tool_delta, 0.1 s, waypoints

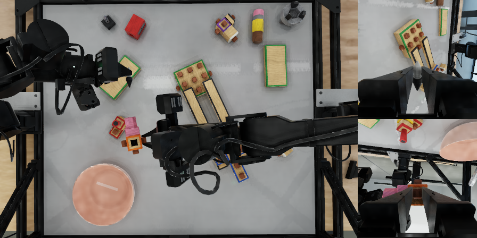R -73 513 -41, -85 52 -6, 12 8 -99, 13. L -127 535 114, 77 63 6, 63 -77 -3, 10. Camera 716, -1 100 1, 100 1 0

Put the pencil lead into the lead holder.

R504501500504498509487 L485524500487496499490
